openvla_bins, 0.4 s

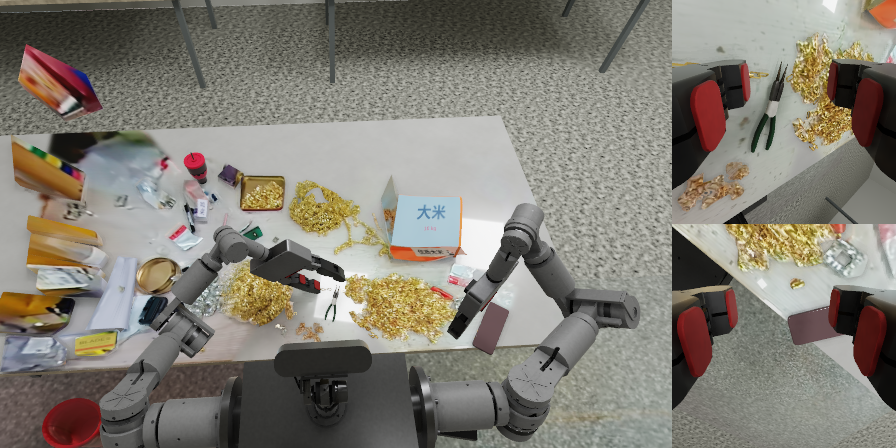R 410 295 1283, 2 57 82, 72 -58 38, 106. L -32 208 1459, 63 38 68, 77 -39 -50, 100. Camera 1380, 0 -56 -83

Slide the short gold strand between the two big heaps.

128 128 128 128 128 128 255 125 143 118 129 131 133 255
